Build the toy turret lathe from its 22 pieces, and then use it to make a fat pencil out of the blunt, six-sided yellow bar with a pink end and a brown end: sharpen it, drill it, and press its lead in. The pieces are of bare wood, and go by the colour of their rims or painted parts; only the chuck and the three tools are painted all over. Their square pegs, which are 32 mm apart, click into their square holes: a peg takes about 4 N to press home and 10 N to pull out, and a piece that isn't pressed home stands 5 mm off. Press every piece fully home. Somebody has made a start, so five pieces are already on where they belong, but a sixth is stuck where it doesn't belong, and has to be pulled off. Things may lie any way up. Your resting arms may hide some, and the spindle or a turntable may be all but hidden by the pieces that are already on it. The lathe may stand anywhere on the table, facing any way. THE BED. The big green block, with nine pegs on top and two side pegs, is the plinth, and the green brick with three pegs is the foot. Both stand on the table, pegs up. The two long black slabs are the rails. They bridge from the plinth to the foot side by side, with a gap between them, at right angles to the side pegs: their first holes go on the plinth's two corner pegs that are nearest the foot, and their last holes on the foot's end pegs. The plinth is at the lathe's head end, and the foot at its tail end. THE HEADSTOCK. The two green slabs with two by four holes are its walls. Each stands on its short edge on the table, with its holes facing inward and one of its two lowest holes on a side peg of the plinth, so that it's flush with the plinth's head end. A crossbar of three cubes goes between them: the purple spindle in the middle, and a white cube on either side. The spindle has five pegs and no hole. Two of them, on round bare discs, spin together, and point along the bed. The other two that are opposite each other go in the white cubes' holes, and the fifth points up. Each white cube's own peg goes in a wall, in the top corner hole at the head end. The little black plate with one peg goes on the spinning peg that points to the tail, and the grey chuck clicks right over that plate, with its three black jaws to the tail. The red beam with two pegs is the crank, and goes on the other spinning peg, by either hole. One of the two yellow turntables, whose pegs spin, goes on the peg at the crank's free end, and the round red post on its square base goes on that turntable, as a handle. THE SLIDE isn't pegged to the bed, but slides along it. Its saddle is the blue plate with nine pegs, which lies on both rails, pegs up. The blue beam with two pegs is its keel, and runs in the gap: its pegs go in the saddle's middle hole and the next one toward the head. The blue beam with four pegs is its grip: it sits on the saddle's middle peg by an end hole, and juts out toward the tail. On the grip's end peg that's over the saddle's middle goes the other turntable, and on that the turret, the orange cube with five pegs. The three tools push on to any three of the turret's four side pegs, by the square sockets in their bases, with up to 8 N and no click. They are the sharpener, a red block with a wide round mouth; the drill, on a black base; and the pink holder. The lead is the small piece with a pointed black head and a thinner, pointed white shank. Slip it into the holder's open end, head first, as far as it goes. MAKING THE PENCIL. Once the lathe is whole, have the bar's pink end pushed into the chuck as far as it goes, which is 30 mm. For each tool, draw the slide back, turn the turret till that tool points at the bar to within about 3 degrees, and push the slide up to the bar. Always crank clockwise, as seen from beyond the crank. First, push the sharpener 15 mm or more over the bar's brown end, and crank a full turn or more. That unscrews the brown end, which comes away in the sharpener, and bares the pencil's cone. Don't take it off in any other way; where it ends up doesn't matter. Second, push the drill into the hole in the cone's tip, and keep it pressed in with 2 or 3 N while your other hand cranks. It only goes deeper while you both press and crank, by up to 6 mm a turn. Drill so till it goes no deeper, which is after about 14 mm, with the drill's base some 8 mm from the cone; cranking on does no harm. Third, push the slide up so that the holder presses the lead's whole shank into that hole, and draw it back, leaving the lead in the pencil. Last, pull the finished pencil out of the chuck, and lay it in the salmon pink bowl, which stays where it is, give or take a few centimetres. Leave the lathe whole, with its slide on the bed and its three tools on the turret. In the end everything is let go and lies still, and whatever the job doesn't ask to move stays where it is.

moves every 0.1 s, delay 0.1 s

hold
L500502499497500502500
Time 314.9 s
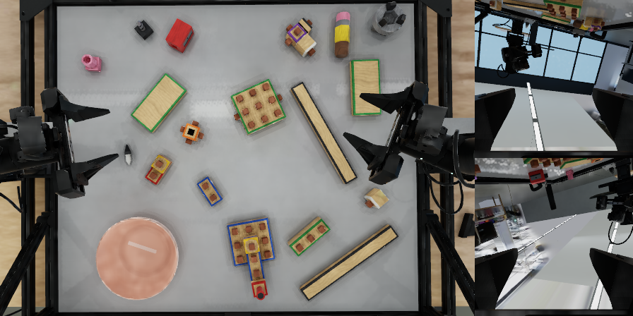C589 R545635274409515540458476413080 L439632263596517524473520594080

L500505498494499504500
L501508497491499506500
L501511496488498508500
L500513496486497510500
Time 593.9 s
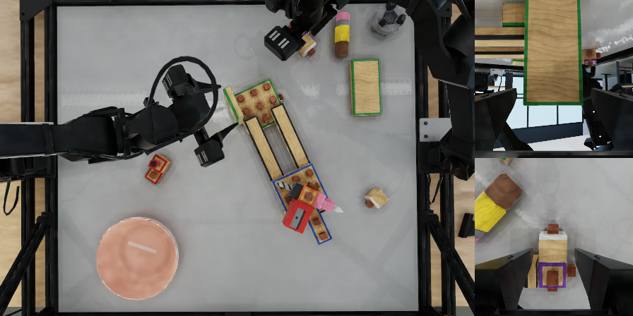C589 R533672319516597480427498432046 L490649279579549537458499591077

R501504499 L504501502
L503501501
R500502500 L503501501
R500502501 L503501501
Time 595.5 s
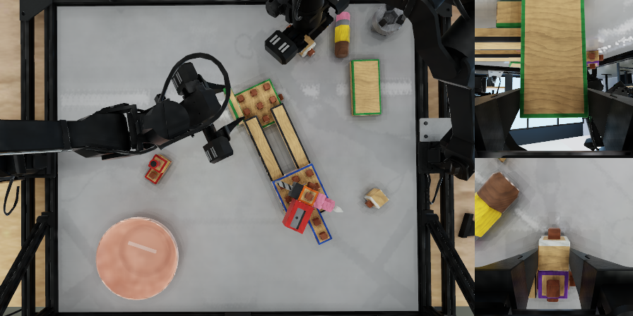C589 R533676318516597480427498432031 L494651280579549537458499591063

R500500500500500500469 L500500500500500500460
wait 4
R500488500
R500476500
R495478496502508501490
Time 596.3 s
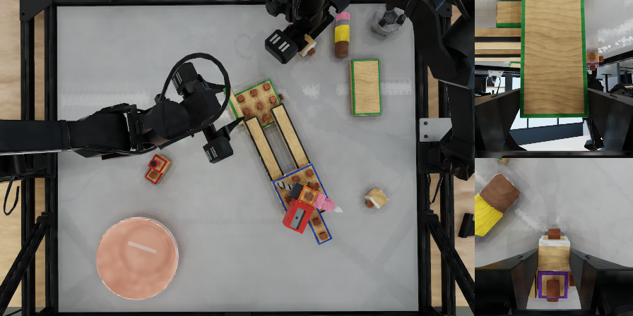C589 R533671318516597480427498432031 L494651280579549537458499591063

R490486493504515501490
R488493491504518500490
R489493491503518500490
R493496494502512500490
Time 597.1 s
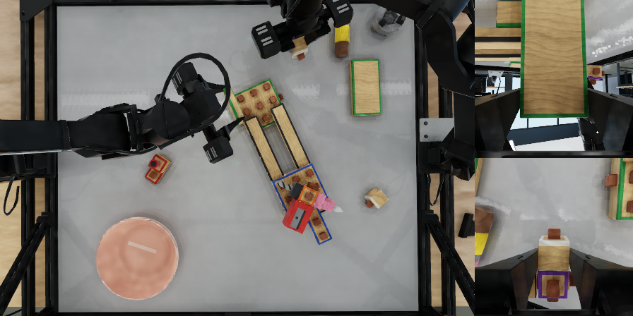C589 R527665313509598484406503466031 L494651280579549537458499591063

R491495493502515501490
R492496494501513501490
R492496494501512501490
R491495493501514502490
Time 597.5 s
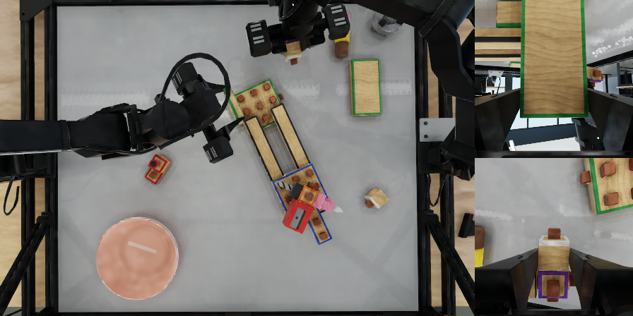C589 R524664311506599485402503481031 L494651280579549537458499591063

R492496494501512501490
R492496494500513501490
R491495493500515502490
R492496494501513502490
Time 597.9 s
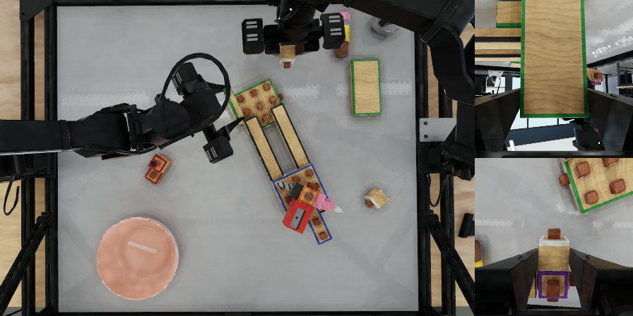C589 R521662308502599485400502503031 L494651280579549537458499591063

R493495493501512502490
R491495492500514502490
R493496494500512501490
R493496494500513502490
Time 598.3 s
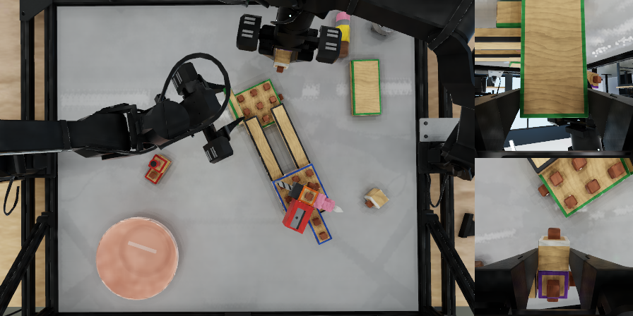C589 R517661305497599487402500521031 L494651280579549537458499591063

R491495492500515502490
R492496494499513502490
R492495494499512502490
R492494493499514502490
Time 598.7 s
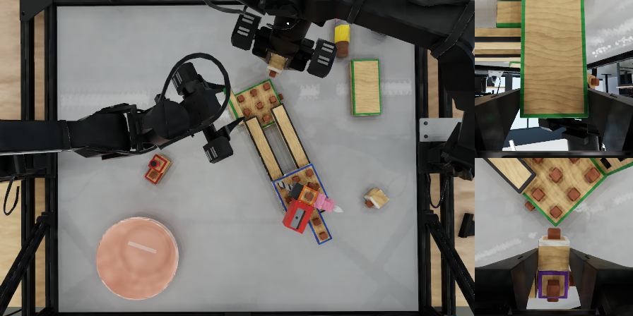C589 R515659302493599488407498536031 L494651280579549537458499591063

R493495494499512502490
R493496493498512502490
R492495493498515503490
R494495494499513502490
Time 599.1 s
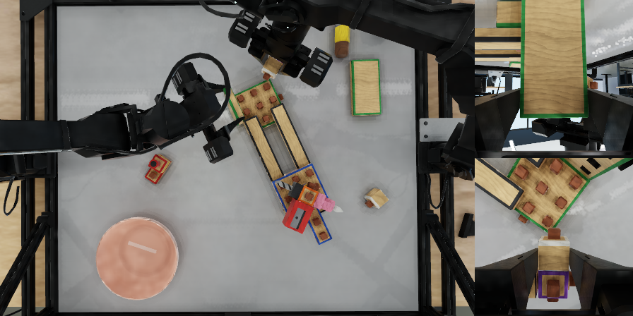C589 R511657299488599488416497554031 L494651280579549537458499591063

R493495494499513502490
R492495492498514502490
R493495493498512502490
R494495494498511502490
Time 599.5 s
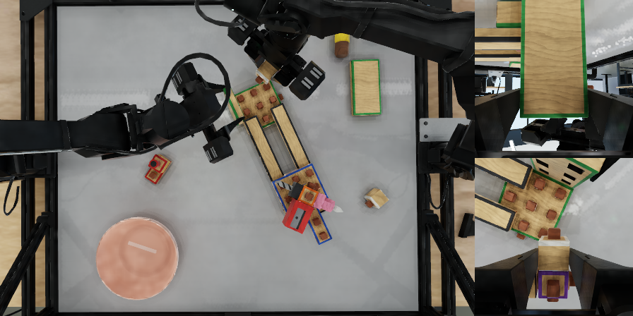C589 R508655296484598489428496569031 L494651280579549537458499591063

R494495494497512502490
R494495493497513502490
R495496493498511502490
R495496494498510502490
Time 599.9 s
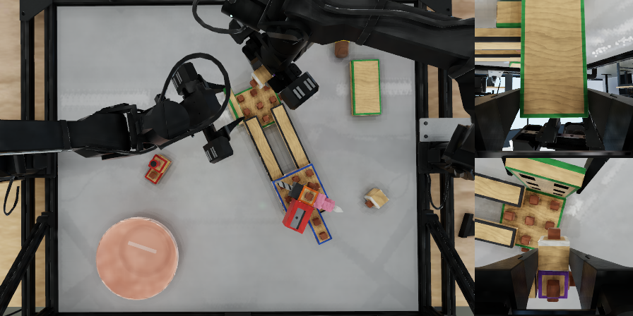C589 R506654293481598490439496579031 L494651280579549537458499591063

R495496495498510502490
R495496496498509501490
R497497497498505501490
R497498497499504501490
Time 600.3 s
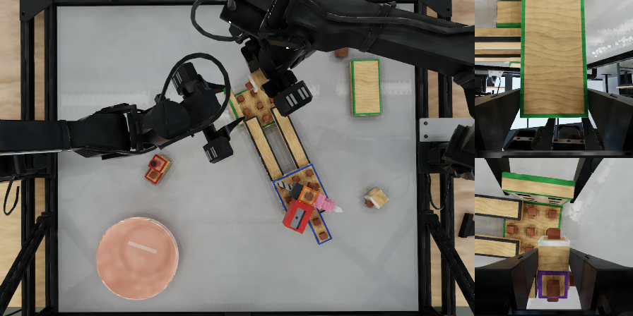C589 R504652291478597490449497586031 L494651280579549537458499591063

R496499497
R495499498500502501490
R496498498499502501490
R497499498499503500490
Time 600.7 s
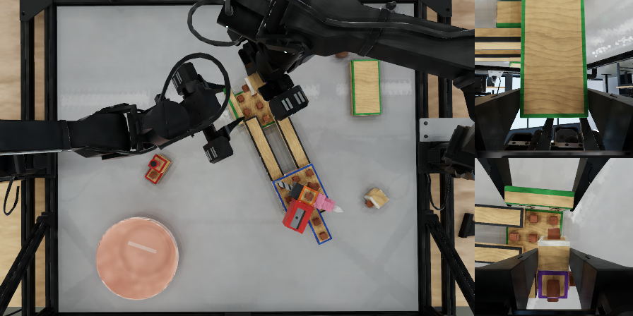C589 R503652290477597490451497587031 L494651280579549537458499591063

R496499498
R496499498499502500490
R496499498499502501490
R497499498499503501490
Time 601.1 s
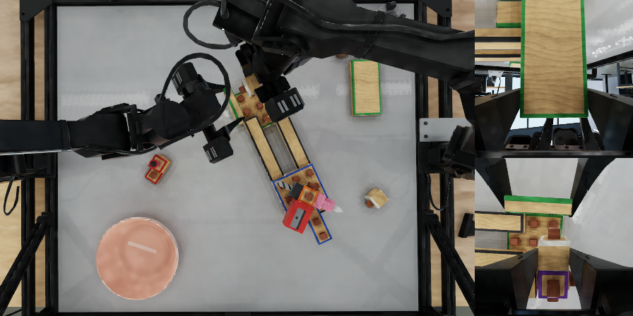C589 R502652289476597490454498589031 L494651280579549537458499591063

R496500498
R496499498500502500490
R496499498500503500490
R498499499
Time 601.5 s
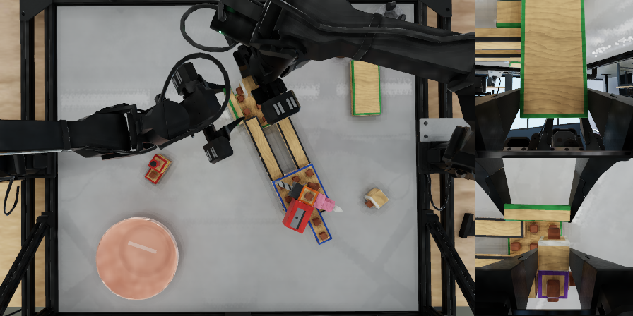C589 R500651288476596490457498590031 L494651280579549537458499591063

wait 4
R499500499
hold
R498501499
R497501499
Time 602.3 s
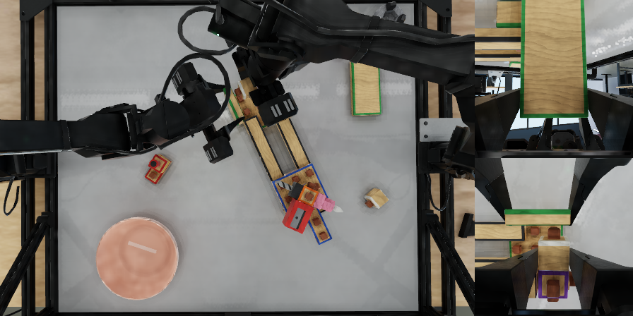C589 R499651288476596490458499591031 L494651280579549537458499591063

R497500499
R498500500
R498500499
R498500499
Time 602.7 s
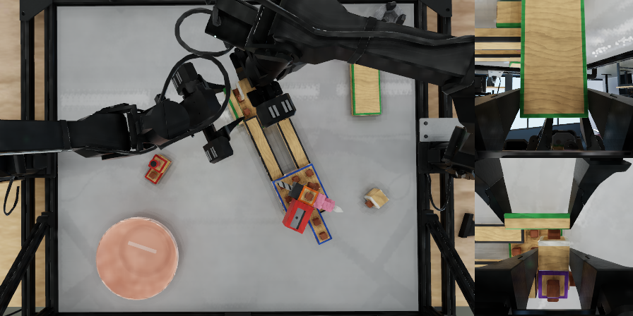C589 R499652287476597490458498591031 L494651280579549537458499591063

hold
hold
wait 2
R498500500
R496500499500499501490
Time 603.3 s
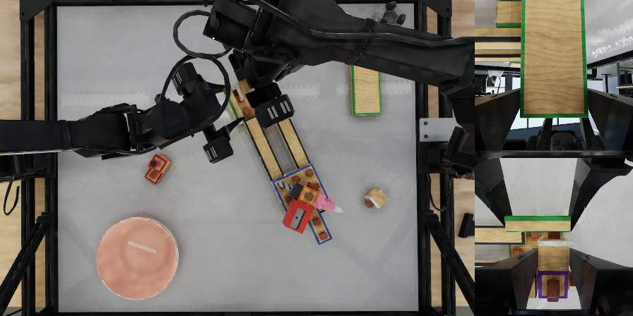C589 R498652287476597490458498591031 L494651280579549537458499591063

R497499498
R497499498
R496499499
R497499499
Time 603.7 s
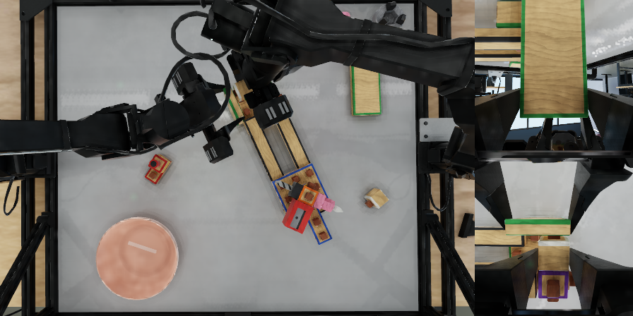C589 R497652287476597490457498590031 L494651280579549537458499591063

R496499498
R496500497
R496499498
R497499498499500501490
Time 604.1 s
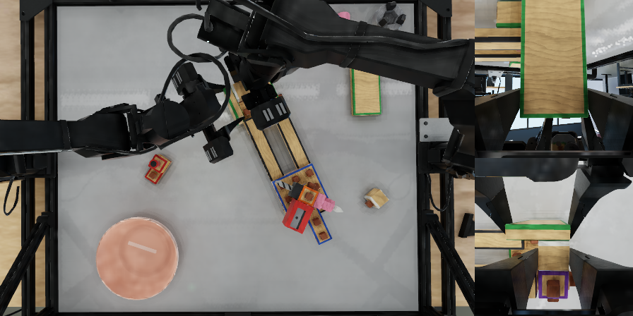C589 R496652286476597491457498590031 L494651280579549537458499591063

R496499497
R496499497
R497499498
R497499497
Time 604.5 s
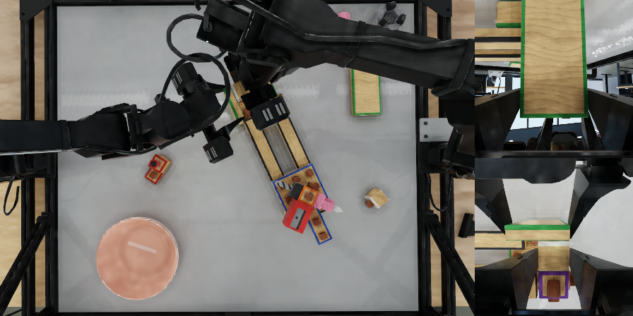C589 R496652286476597490458499591031 L494651280579549537458499591063

R497499497
R497499498
R497499498
R497499498
R497499498
R497499498
R501500500500500500515 L500501500500500501490
R504500503501501499515 L499503500
R504495503500501499513 L499503500
R504490502 L499502500
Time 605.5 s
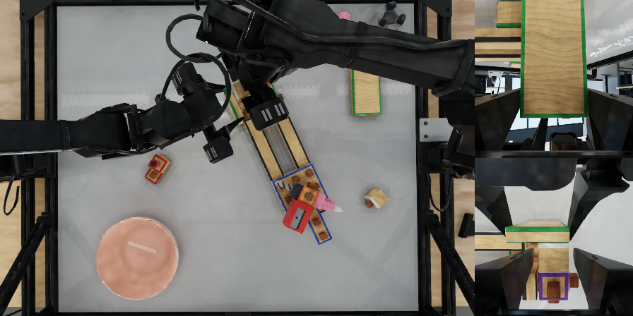C589 R496651286476597490458498591044 L494651280579549537458499591063

R504488502 L499502500
R503488501 L498503500
R502493501 L499502500
R502494501 L499502500
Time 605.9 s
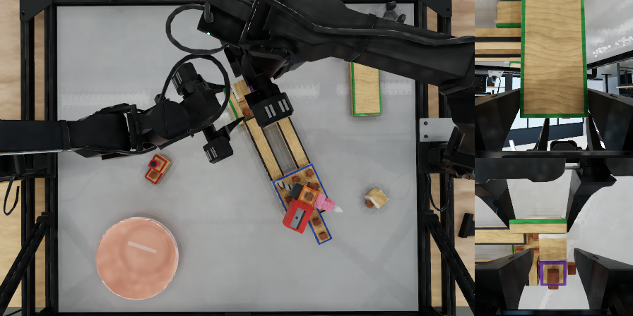C589 R497647287476597490459499591044 L494651280579549537458499591063

R502493501
R503492501
R502492500
R502493500
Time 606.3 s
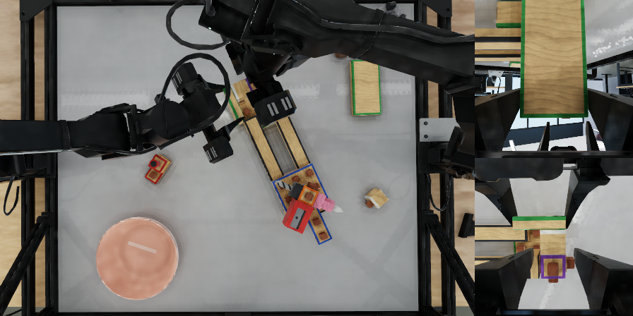C589 R498644287476597490459499591044 L494651280579549537458499591063

R502494501
R502494500
R501494500
R501495500
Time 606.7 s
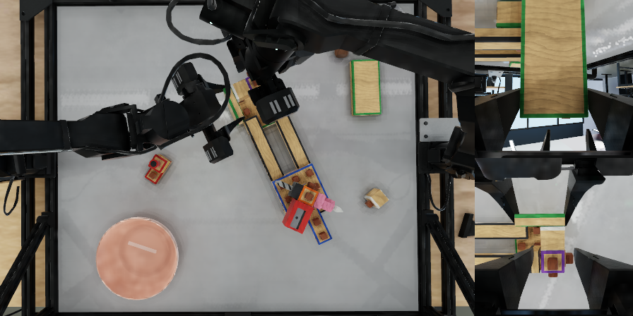C589 R499641288476597490459499591044 L494651280579549537458499591063

R501495501
R502496501501499500500
R501496500
R501496500
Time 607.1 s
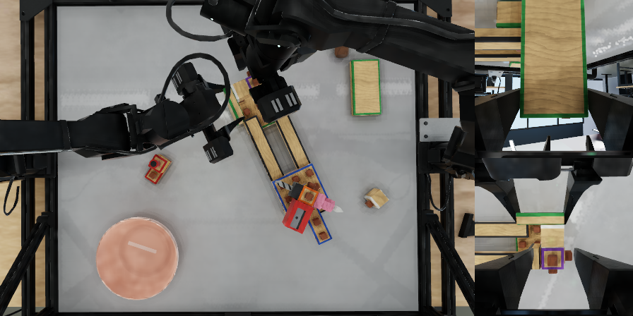C589 R499640288476597491458498591044 L494651280579549537458499591063

R502495500
R502496500
R501496501
R501495500
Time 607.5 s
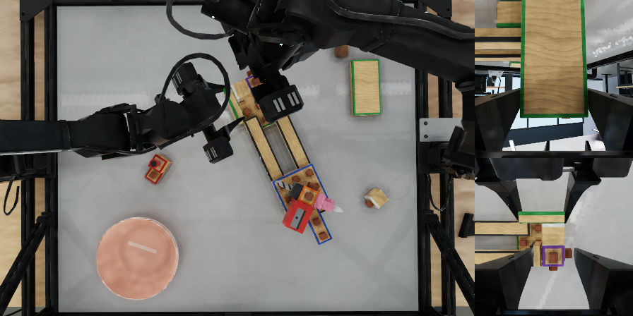C589 R499638288476597491458498591044 L494651280579549537458499591063

R501497500
hold
hold
hold
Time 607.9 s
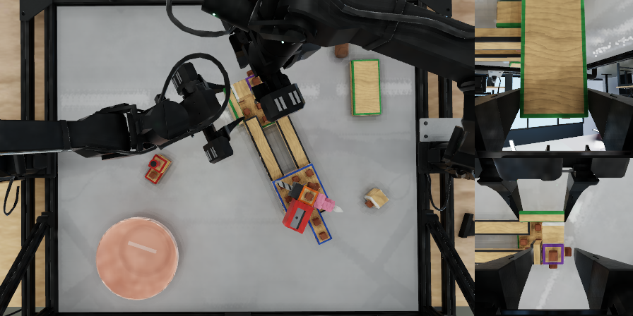C589 R500637288476597491458498591044 L494651280579549537458499591063

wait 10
R501500498500498499500
R504499492501495499500
R508498483502488499500
R512496474503482499500
R517495469504477498500
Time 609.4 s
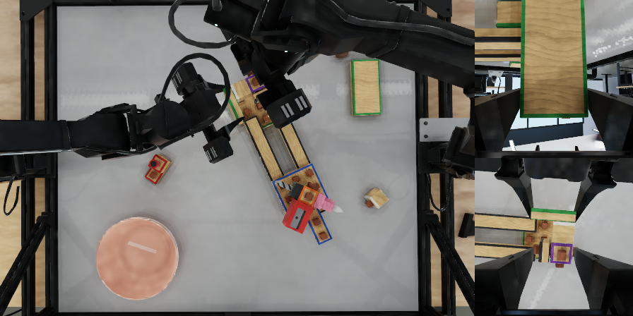C589 R502636282479597489445497583044 L494651280579549537458499591063

R522496464505473497500
R527497461505469497500
R531497459505466498500
R536498459505464498500
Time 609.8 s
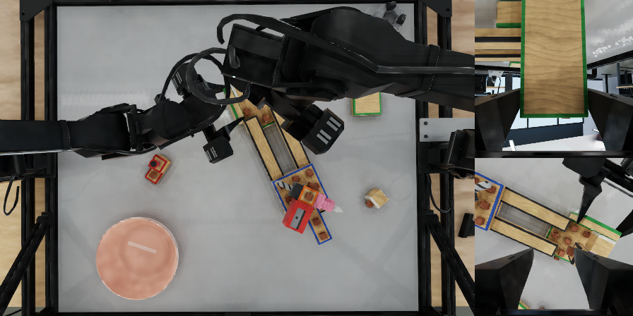C589 R513634267486598488415495553044 L494651280579549537458499591063

R539500461505463497500
R541500465505462497500
R542502469504463498500
R542503473504464498500
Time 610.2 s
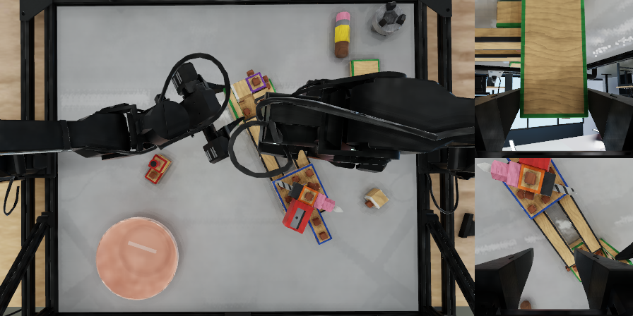C589 R530633254495599488400495502044 L494651280579549537458499591063

R541504477503467498500
R537505482502470498500
R533505486502474498500
R527504489502478498500
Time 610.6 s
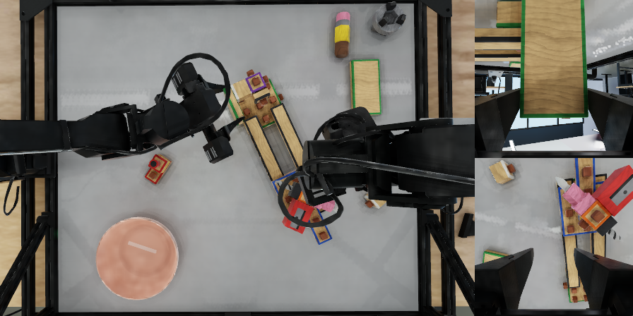C589 R545635246502599490408498461044 L494651280579549537458499591063

R520504493501483499500
R511502496500491499500
R504501499500497500500
hold
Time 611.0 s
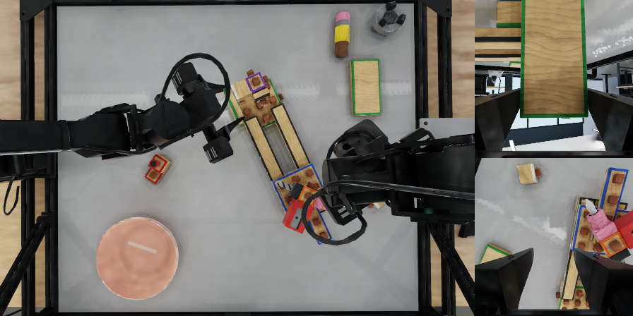C589 R550636245505599491415499447044 L494651280579549537458499591063

hold
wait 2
R500500499500498500500
R501503497501493499500
R503507493501486499500
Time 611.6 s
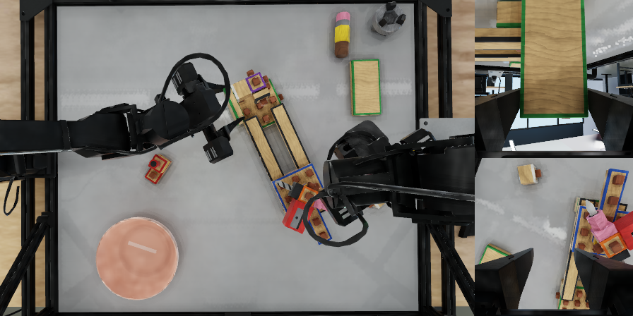C589 R550636244505600491417499445044 L494651280579549537458499591063

R505512489501479498500
R506515487501473498500
R508517485501469497500
R511518484501465497500
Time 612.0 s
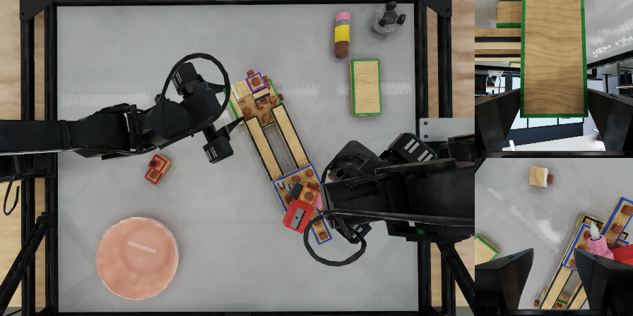C589 R553641239510599495441502419044 L494651280579549537458499591063

R513520483501462496500
R514521483501460496500
R515521484500460495500
R516520485500460495500
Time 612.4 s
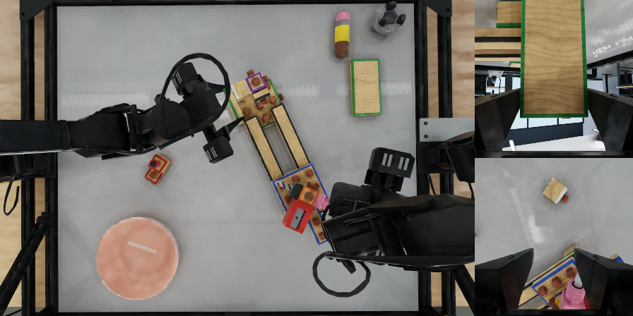C589 R558649233516599502492503400044 L494651280579549537458499591063

R516519487500461495500
R516518489500463495500
R515516491500466495500
R514514493500471495500
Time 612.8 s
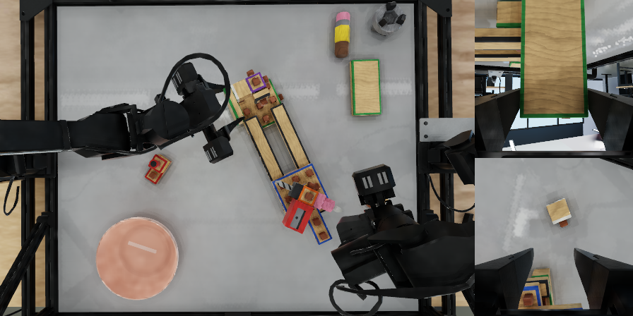C589 R565656228520597511542501409044 L494651280579549537458499591063

R512512495500476496500
R509509497500482497500
R505505498500489498500
R502502499500496499500
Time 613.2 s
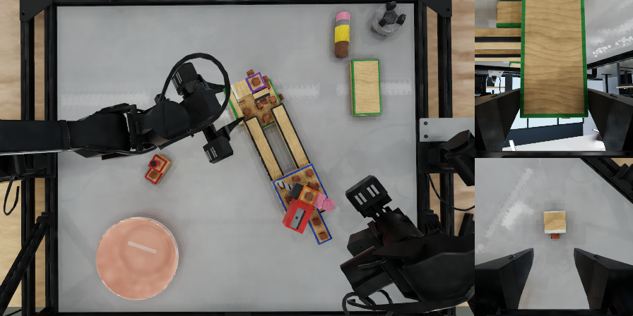C589 R568660226521597515564498424044 L494651280579549537458499591063

hold
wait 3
R501504501
R501508502
R502509501
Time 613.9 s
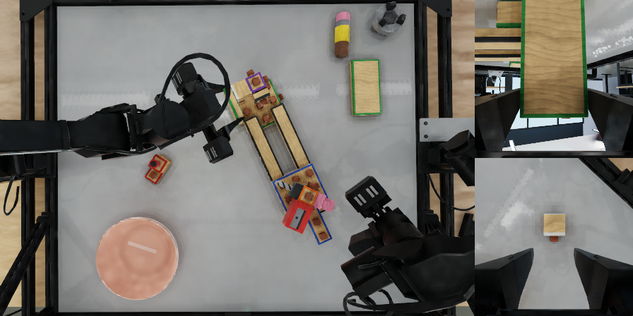C589 R569661227521596516565498424044 L494651280579549537458499591063

R502509501
R501506501
R501506501
R502508501
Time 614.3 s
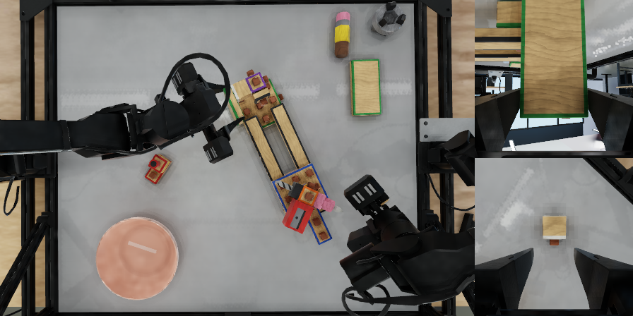C589 R570664227521597515564498424044 L494651280579549537458499591063

R502510501
R502510501
R501505501
R501505501
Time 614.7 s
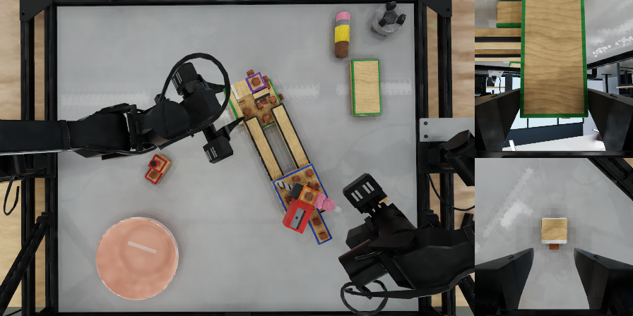C589 R570668228521597515564498424044 L494651280579549537458499591063

R501507501
R502509501
R502508501
R502507501
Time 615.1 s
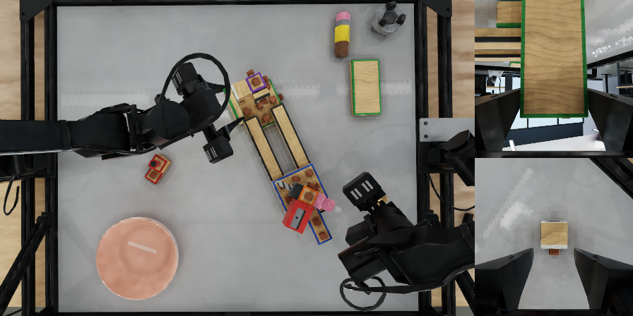C589 R571671228521597515564498423044 L494651280579549537458499591063

R501506501
R501506501
R501505501
R501505501
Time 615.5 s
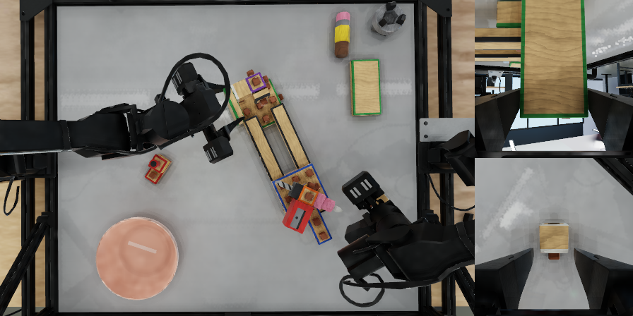C589 R571673229521597515564498423044 L494651280579549537458499591063

R501504501
R501504501
R501503500
R501503500
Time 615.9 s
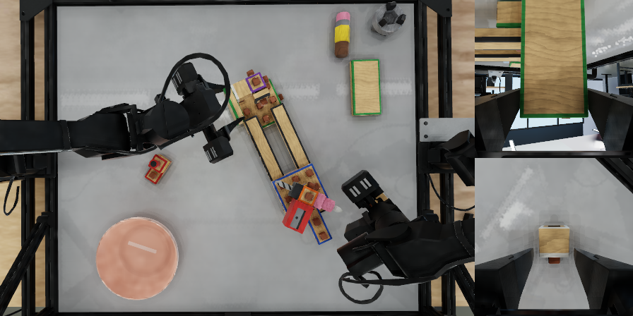C589 R572674229521597515564498423044 L494651280579549537458499591063

R501504501
R501505501
R501505500
R501504500
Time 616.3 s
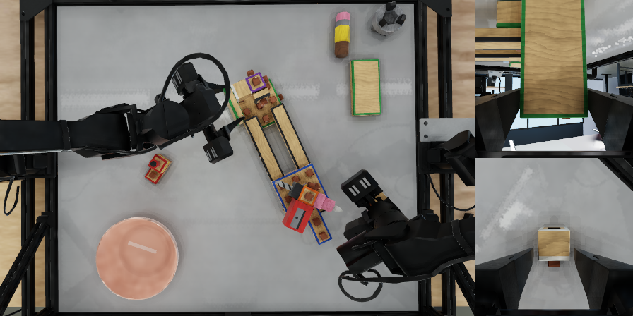C589 R572676229521597515564498423044 L494651280579549537458499591063

R501504501
R500504501
R500502500
hold
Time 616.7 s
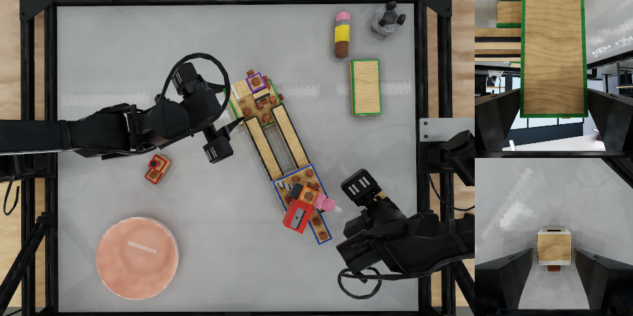C589 R572678230521597515564498423044 L494651280579549537458499591063

R500500500500500500460
R500500500500500500460
R500500500500500500468
R500500500500500500469
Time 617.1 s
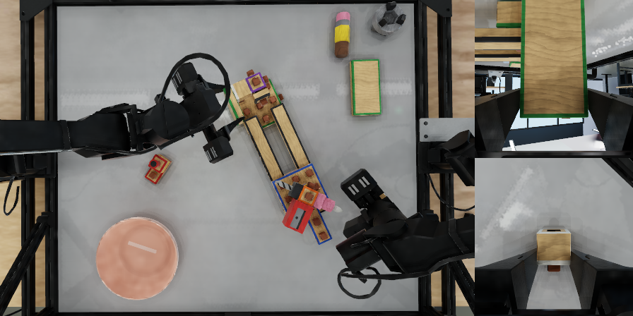C589 R572677230521597515564498423031 L494651280579549537458499591063

R500500500500500500469
R500500500500500500469
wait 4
R500490500
R500481500
R500467500
R501459501
R501473501
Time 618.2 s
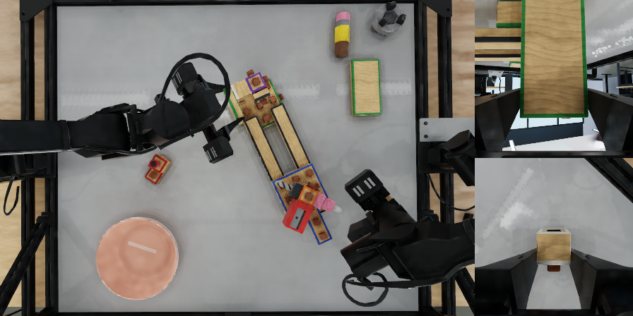C589 R572666230521597515564498423031 L494651280579549537458499591063

R501491500
hold
hold
hold
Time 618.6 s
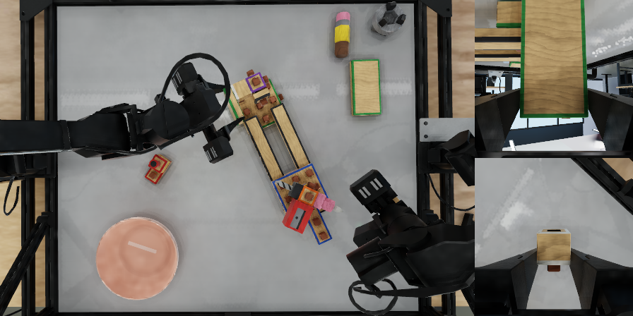C589 R572664230521597515565498424031 L494651280579549537458499591063

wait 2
R499499500500502500490
R497497503500508501490
R494495506500517503490
R492492509500526504490
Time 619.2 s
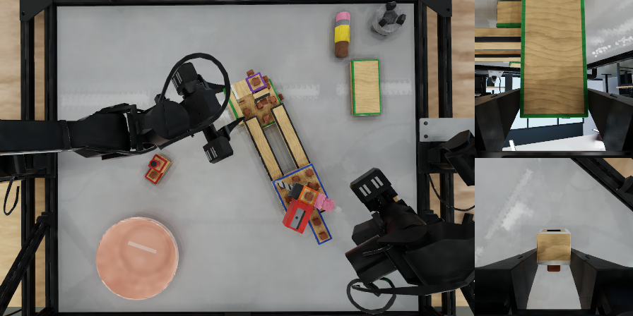C589 R570662231520597512552500414031 L494651280579549537458499591063

R491489511500533504490
R489487513500538505490
R489486516500542505490
R490485518499544505490
